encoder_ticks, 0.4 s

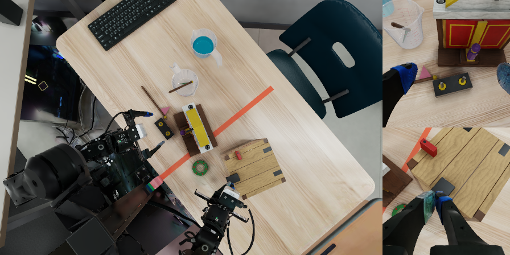R joints -22 24 0 123 19 9 -46, 272 -142 197, 73 26 -64, 39 -92 7, 0. L joints 46 -15 2 110 -5 -7 0, 199 136 132, 85 -23 -48, -27 -96 0, 92. Camera 251 21 1074, 4 5 -100, 78 -62 0
1794,2325,2047,3451,2268,2156,1530,0,2570,1876,2070,3299,1986,1970,2049,92

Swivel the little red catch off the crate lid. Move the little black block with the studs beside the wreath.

1944,2252,1958,3432,2222,2053,1326,0,2531,1966,2110,3204,2023,2052,2079,92
